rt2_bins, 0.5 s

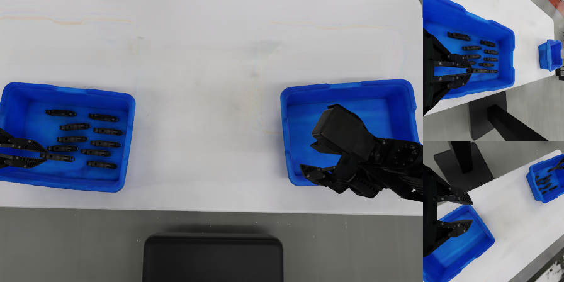R 361 -185 217, 17 29 -94, 87 -50 0, 40. L 371 405 84, -5 -63 -78, -100 9 -1, 13. Camera 300 8 851, 14 0 -99, 2 -100 0

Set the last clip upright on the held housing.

0 128 128 128 128 128 128 157 127 138 115 130 127 131 255
